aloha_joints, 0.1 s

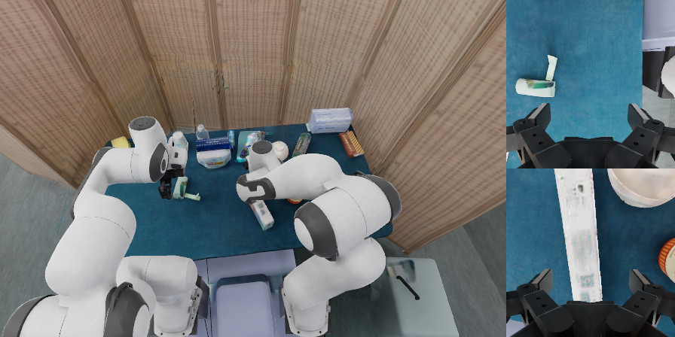R joints 29 -5 -4 -153 -1 148 -40, 378 -77 134, -1 0 -100, 34 -94 0, 85. L joints 0 -40 1 -154 0 111 44, 319 253 302, -5 0 -100, -100 -2 5, 85. Camera -160 -35 1172, 54 -1 -84, -1 -100 1
[-0.001, -0.701, 0.012, -2.695, 0.007, 1.946, 0.771, 1.00, 0.501, -0.087, -0.073, -2.667, -0.018, 2.575, -0.696, 1.00]

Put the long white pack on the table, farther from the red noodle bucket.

[-0.001, -0.701, 0.012, -2.695, 0.007, 1.946, 0.771, 1.00, 0.515, -0.040, -0.074, -2.653, -0.001, 2.609, -0.790, 1.00]
